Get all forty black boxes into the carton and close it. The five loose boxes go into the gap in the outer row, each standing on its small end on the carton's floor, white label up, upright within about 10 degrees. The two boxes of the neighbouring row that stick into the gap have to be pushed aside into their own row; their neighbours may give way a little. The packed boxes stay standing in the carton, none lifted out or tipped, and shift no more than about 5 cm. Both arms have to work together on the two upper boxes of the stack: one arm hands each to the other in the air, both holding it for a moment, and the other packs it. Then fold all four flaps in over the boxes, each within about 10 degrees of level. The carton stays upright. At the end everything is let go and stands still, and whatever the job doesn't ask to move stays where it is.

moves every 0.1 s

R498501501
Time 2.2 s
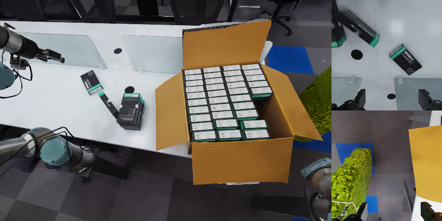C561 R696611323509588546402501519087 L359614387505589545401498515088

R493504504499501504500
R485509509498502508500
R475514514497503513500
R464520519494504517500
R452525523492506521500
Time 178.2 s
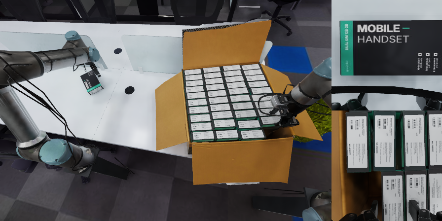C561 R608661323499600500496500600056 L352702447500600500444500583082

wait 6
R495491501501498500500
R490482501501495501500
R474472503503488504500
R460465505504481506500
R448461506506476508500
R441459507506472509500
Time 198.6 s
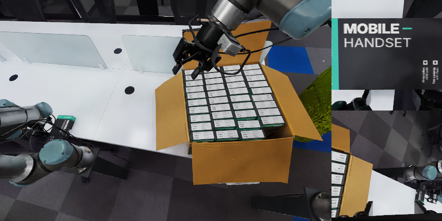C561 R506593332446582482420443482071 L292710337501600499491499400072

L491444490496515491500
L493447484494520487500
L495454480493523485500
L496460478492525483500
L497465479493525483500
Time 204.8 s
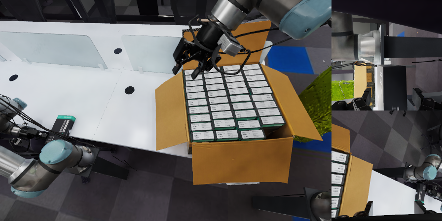C561 R506593332446582482420443482071 L300710325596520482480598504072

L521504496
L519503497
L516503498
L511502498
L507501499
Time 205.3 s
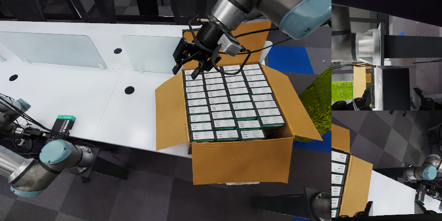C561 R506593332446582482420443482071 L305712324596520482480598504072

L504500500500500501460
L502500500500500501460
L501500500500500501460
hold
L500500500500500500460
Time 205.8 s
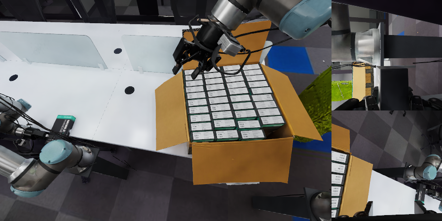C561 R506593332446582482420443482071 L305712324596521482480598504046

L499500500500500500460
L499500500500500500460
L499500500500500500460
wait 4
L499492500
L499484500
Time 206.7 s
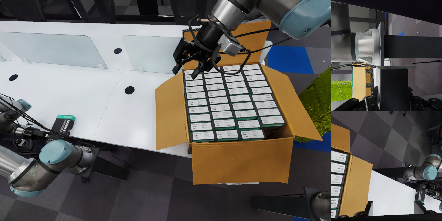C561 R506593332446582482420443482071 L305711324596521482479598503045

L500472500
L500463500500500500460
L500461500500500500460
L500461500500500500460
L500471500500500500460
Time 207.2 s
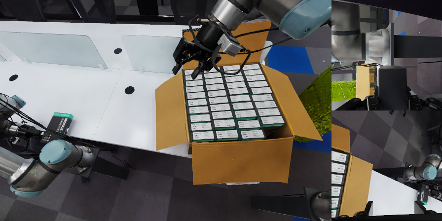C561 R506593332446582482420443482071 L305701324596521482479598504041

L500481500500500500460
L500489500
L500494500
L501497500
L501498500
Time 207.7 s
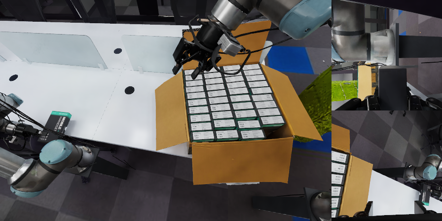C561 R506593332446582482420443482071 L305698324596521482479598504041

hold
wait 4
L501500502500501499490
L503498508502502499490
L506494518503505498490
L511490531505508498490
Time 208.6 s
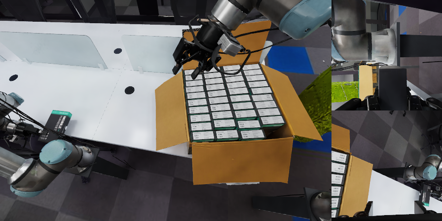C561 R506593332446582482420443482071 L306697326596520481480598505041

L518485545508511497490
L527480557510514496490
L538475568512517494490
L550470577513519493490
L564466582514522491490
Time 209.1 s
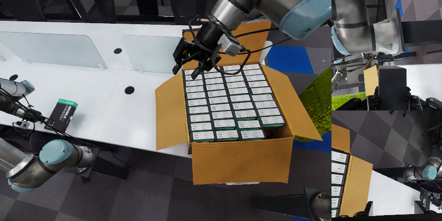C561 R506593332446582482420443482071 L315691343593518469487598517041

L579462585515524490490
L595459584516526488490
L578468563513520491490
L590465559513521489490
L603462553513522488490
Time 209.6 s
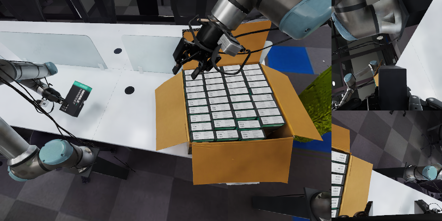C561 R506593332446582482420443482071 L339680366585515450503594533041

L624456550514525486490
L602464537511520489490
L615461528511522487490
L626459517511523486490
L602467510508519489490
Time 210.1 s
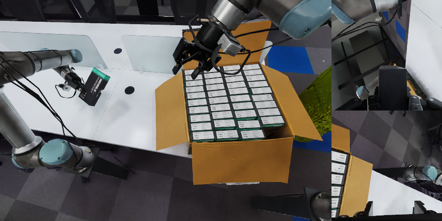C561 R506593332446582482420443482071 L373668378573512433524588541041

L616463501509521487490
L627459488508522486490
L602467487507518488490
L614463475507519487490
L619460462507521486490
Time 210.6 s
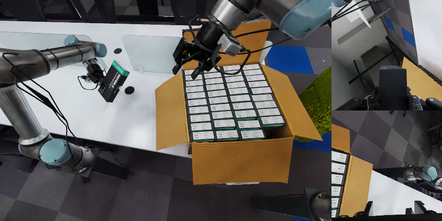C561 R506593332446582482420443482071 L407657376559509420543580541041

L595468466505516488490
L602464454505518487490
L603463442505519486490
L608460429504520485490
L584468441503516488490
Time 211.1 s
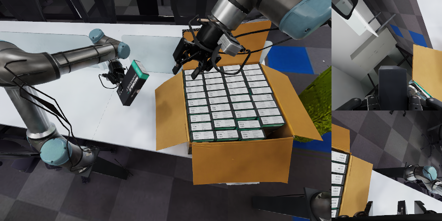C561 R506593332446582482420443482071 L439646362543506410561571535041

L580468434503516488490
L573469431503515489490
L570469426503515489490
L564470425502515489490
L554473431501513490490
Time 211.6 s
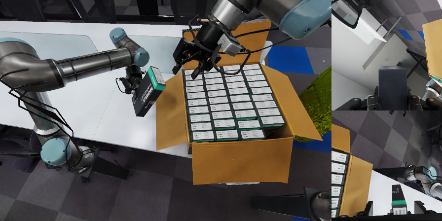C561 R506593332446582482420443482071 L462637341529505404574563525041

L543478441501511492490
L530484456501508494490
L519489472501505496490
L511494484501503497490
L505496492
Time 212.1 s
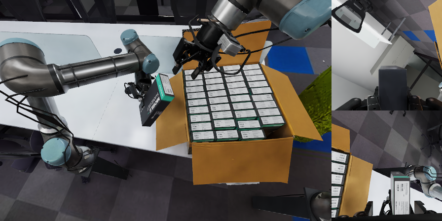C561 R506593332446582482420443482071 L471633329521504402579558520041

L503498497
L501499499
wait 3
R495503499
R489505499
R484508498500501500500
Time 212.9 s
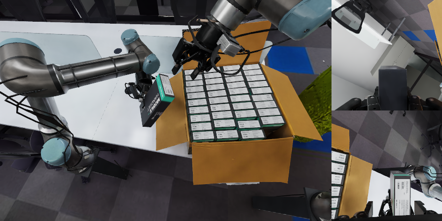C561 R505593332446582482420443482071 L471632328521504402580557520041

R480510498
R479510498499502500500
R481509498
R482510498
R484511498
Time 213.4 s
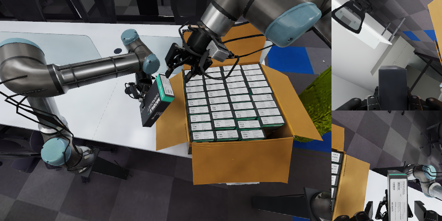C561 R499596332445582482420443484071 L471632328521504402580557520041

R486511498
R487511498
R488511498
R489511498
R490510498
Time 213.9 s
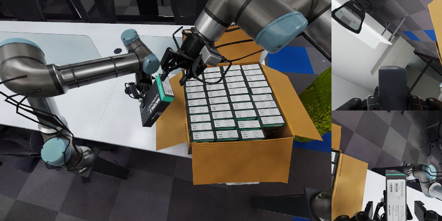C561 R496599331445582482420443484071 L471632328521504402580557520041

R491509498
R492508498
R493508499
R493507499
R494507499
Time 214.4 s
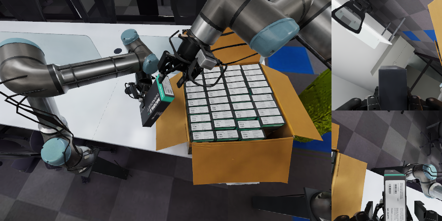C561 R493601330445582482420443484071 L471632328521504402580557520041

R494506499
R495506499
R496505499
R496505499
R496505499
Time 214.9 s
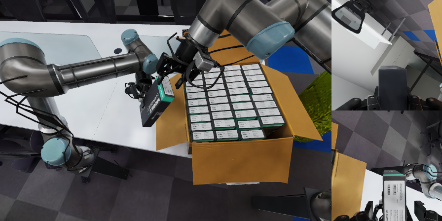C561 R492602330445582482420443484071 L471632328521504402580557520041

R496505499
R496505500
R497504500
R497504500
R497504499
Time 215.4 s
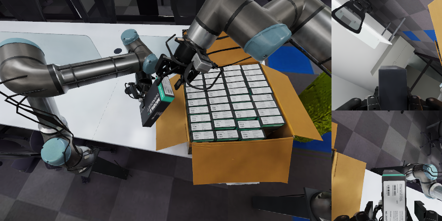C561 R491603330445582482420443484071 L471633328521504402580557520041

R497504499
R497505499
R498505499
R498504500500501500460
R499504500500501500460
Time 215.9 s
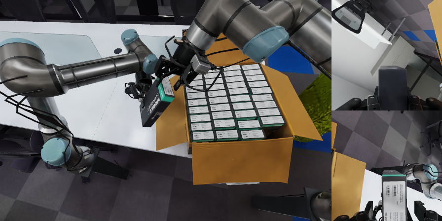C561 R490604330445582482420443484071 L471633328521504402580557520041

R499503500500501500460
hold
R500500499500500500460
R500499499500500500460
R500499499500500500460
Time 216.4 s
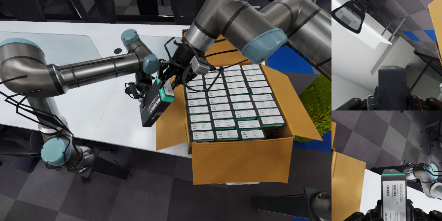C561 R490604330445582482420443485041 L471633328521504402580557520041

R500499499500500500460
R500499499500500500460 L500500500500500500540
L500500500500500500540
L500500500500500500540
L500500500500500500540
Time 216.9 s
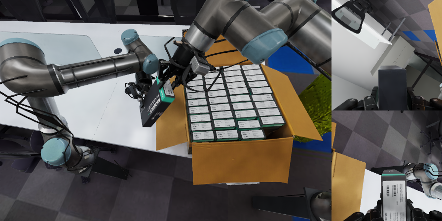C561 R490604330445582482419443485041 L471633328521504402580557520057

L500500500500500500533
L500500500500500500516
hold
hold
hold
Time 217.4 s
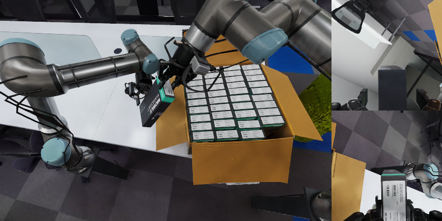C561 R490604330445582482419443485041 L471632328521504402580557520082

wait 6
L495491513501500499500
L490483526502500497500
L486472541503500496493
L483465551504500495493
L488460550503500496461
L493457546503500496461
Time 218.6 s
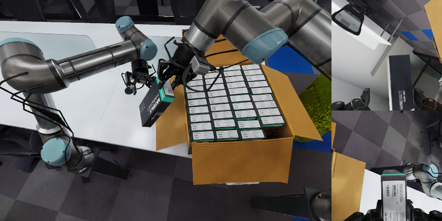C561 R490604330445582482420443485041 L467624339521507402582553521075

L499459537502500498460
L503462530501500499460
L504467523500500499460
L505472519500500500460
L504480513500500500464
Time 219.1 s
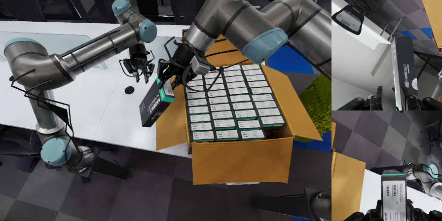C561 R490604330445582482420443485041 L468613348521507403583552522026

L503488508500500500466
L502494505500500500481
L501497503
L501499502
hold
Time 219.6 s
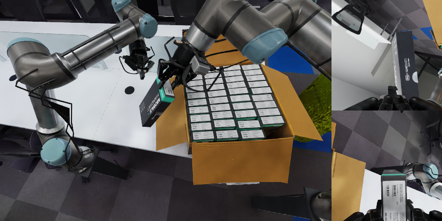C561 R490604330445582482420443485041 L468610349521508403583552522000

hold
hold
R508499503499502499490
R529495511497509497490
R561489522493519494490
R601482530489531490490
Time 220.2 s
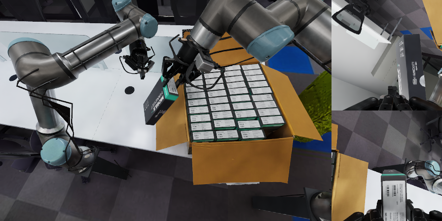C561 R496604333446583484417444492041 L468610350521507403583552522000

R639478532485542486490
R619483524488536488490
R641484516485544487490
R605490507489533490490
R631492498486542488490
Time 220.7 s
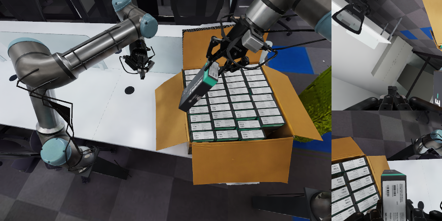C561 R534599341453588493416457533041 L468610350521507403583552522000

R653497484483551486490
R627499483486543489490
R641505468483550488490
R602506472488537491490
R613513458485544490490
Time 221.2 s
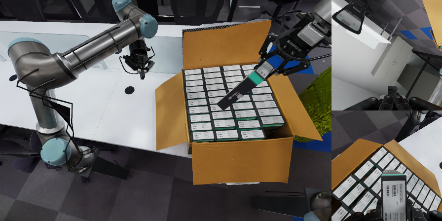C561 R573599336462593499437475574041 L468610350521507403583552522000

R617519445484548489490
R593517452487540491490
R592522444486542491490
R582525442487541492490
R572526443488538492490
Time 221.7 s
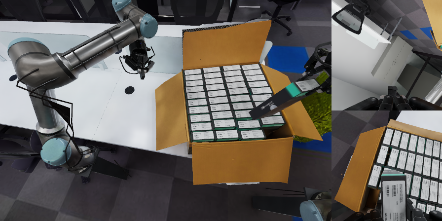C561 R603604321471596500474492596041 L468610350521507403583552522000

R556523452490531494490
R537517466493521496490
R521510479496512497490
R511506489498506499490
R505503494499503499490
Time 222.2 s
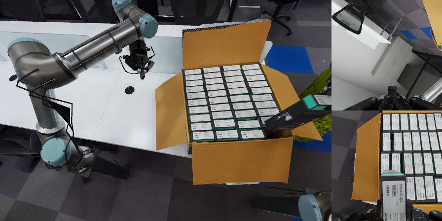C561 R615609312476597499495500600041 L468610350521507403583552522000

R502501497
R501500498
hold
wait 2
L502500501500498500500
L509500504499495500500
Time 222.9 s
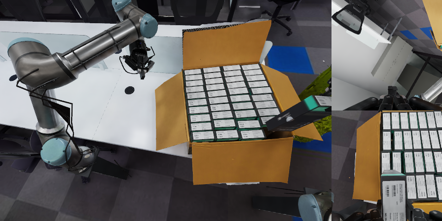C561 R615609311476597499496500600041 L469610350522507403583552522000

L519499510498489499500
L532499518497482498500
L544499528496475497500
L555500540496469497500
L563502554496463497500
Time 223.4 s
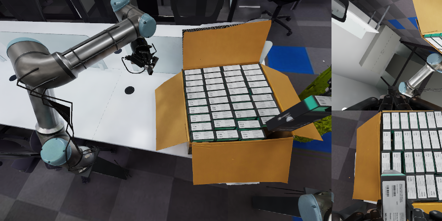C561 R615609311476597499496500600041 L479609356541504409578551537000

L567505568496458498500
L567508583496454498500
L563511597497451498500
L556515609498449499500
L546519617499449500500
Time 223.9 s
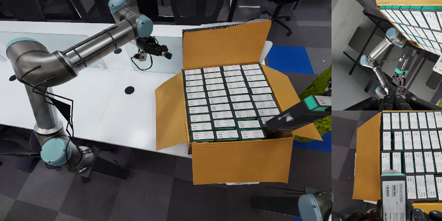C561 R615609311476597499496500600041 L498611381578500437554551567000

L535523622500449502500
L523525622501451503500
L511526618501455504500
L502526609501459504500
L495525596501465504500
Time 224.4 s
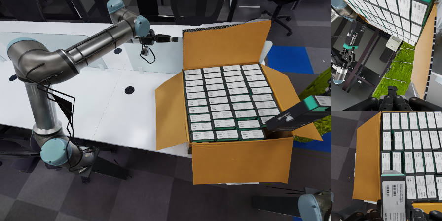C561 R615609311476597499496500600041 L505617416598502482515551585000

L492522578501471504500
L491518558501479503500
L493513537501486503500
L495510522500492502500
L498507511500496501500
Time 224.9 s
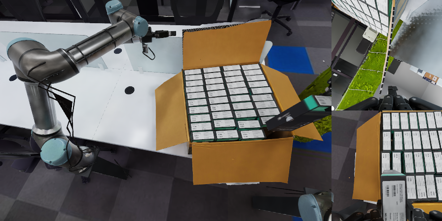C561 R615609311476597499496500600041 L503621432600505503495550587000

L499505506
L499504503
L500504502
L500504501
L500503501
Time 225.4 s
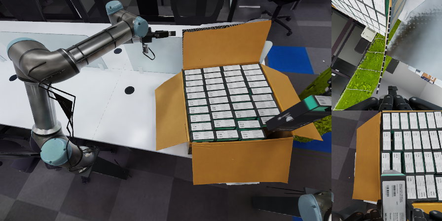C561 R615609311476597499496500600041 L502622433600505504494550586000

hold
hold
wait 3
R501506500
R502512500499501501490
R505517500
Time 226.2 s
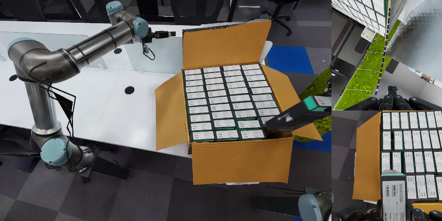C561 R615610311476597499496500600041 L502622433600505504494550586000

R507520500
R506517500
R508518500
R509518500
R508514500
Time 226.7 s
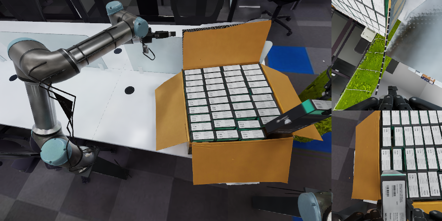C561 R617616311475597498497501600041 L502622433600505504494550586000

R509515500
R509516500
R507514500
R507516500
R506518500500500498490
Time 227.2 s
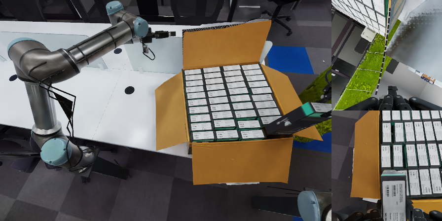C561 R620620311475597498497501600041 L502622433600505504494550586000

R500518500500500496490
R495518500500500493490
R492515500500500493490
R488515500500500491490
R486515500500500491490
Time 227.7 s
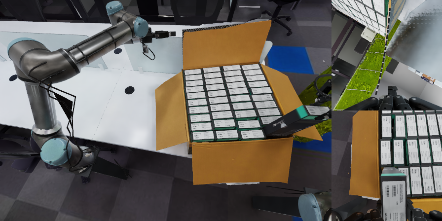C561 R618625311481598498497501600041 L502622433600505504494550586000

R487513500500500491490
R487515500500500492490
R487516500500499492490
R488516500500499493490
R488518499500500493490
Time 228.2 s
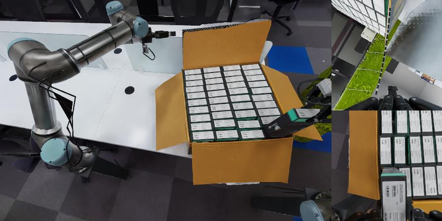C561 R614629311490599499497501600041 L502622433600505504494550586000

R489520499500500494490
R489519499500500494490
R490520500500500495490
R490521500500500495490
R491521500500500496490
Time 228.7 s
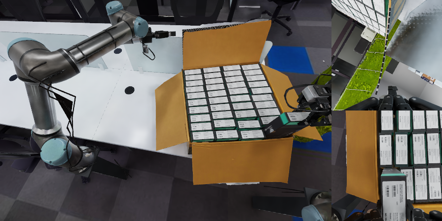C561 R611635311496600499497501600041 L502622433600505504494550586000

R493522501500500497490
R495523501
R496522501500500498490
R497523501
R498523501
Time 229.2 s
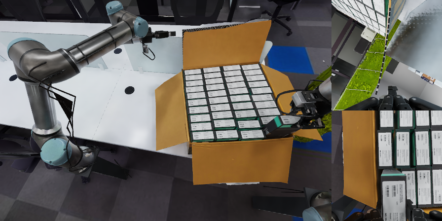C561 R610641311498600499497501600041 L502622433600505504494550586000

R498522501
R499523501
R499523501
R499523501
R499523502
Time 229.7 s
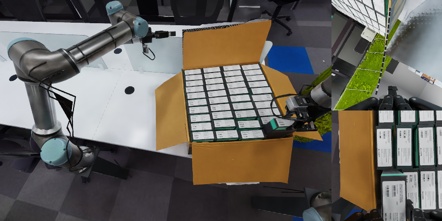C561 R609648312498600499497501600041 L502622433600505504494550586000

R499524502
R499522502
R499523501
R499524501
R499522501500500499490
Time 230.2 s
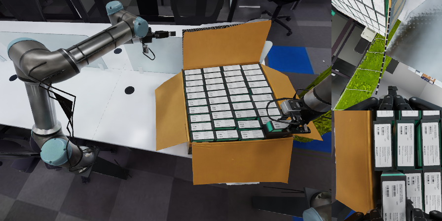C561 R609655312498600499497501600041 L502622433600505504494550586000

R499521501
R499520501
R500518500
R500516500
R500511500
